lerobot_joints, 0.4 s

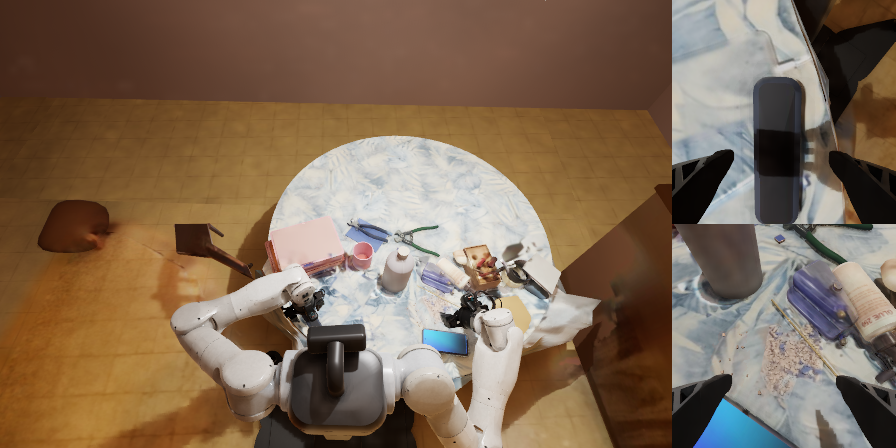R joints -128 -62 146 -127 -8 52 79, 255 -404 125, 53 22 -82, 36 -93 -2, 82. L joints 31 -43 -12 -119 20 9 -89, 291 96 61, -7 -4 -100, -49 87 -1, 72. Camera -153 5 1337, 54 -2 -84, -4 -100 -1
{"right_j1.pos": -128.0, "right_j2.pos": -62.2, "right_j3.pos": 145.6, "right_j4.pos": -127.1, "right_j5.pos": -8.2, "right_j6.pos": 52.0, "right_j7.pos": 79.1, "right_grip.pos": 100, "left_j1.pos": 31.1, "left_j2.pos": -43.1, "left_j3.pos": -12.3, "left_j4.pos": -118.8, "left_j5.pos": 19.9, "left_j6.pos": 8.6, "left_j7.pos": -88.9, "left_grip.pos": 88}

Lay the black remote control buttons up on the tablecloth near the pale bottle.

{"right_j1.pos": -128.0, "right_j2.pos": -62.2, "right_j3.pos": 145.6, "right_j4.pos": -127.1, "right_j5.pos": -8.2, "right_j6.pos": 52.0, "right_j7.pos": 79.1, "right_grip.pos": 100, "left_j1.pos": 31.3, "left_j2.pos": -43.4, "left_j3.pos": -11.4, "left_j4.pos": -118.1, "left_j5.pos": 20.1, "left_j6.pos": 9.0, "left_j7.pos": -87.8, "left_grip.pos": 88}
